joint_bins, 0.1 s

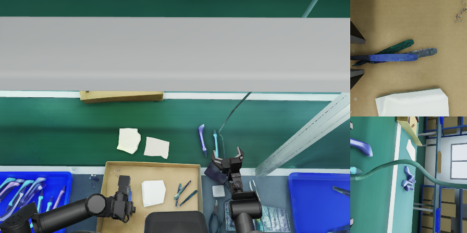R joints 18 -10 1 -108 -8 10 4, 462 -233 125, 95 13 -27, 14 -99 2, 107. L joints -24 71 -71 -129 119 26 66, 185 221 50, 1 0 -100, -5 -100 0, 38. Camera 67 -5 1356, 41 1 -91, 1 -100 0

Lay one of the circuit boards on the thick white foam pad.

128 128 128 128 128 128 128 255 129 127 127 129 127 126 128 68
